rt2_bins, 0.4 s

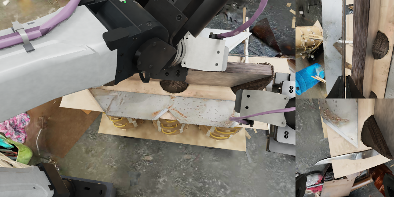R 217 -211 121, 32 -1 -95, 95 -4 32, 89. L 314 2 177, 58 -13 -81, -81 -1 -58, 3. Camera 48 -4 542, 38 13 -92, 14 -99 -8

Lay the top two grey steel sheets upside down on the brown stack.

0 128 128 128 127 128 129 0 125 128 127 128 79 127 255
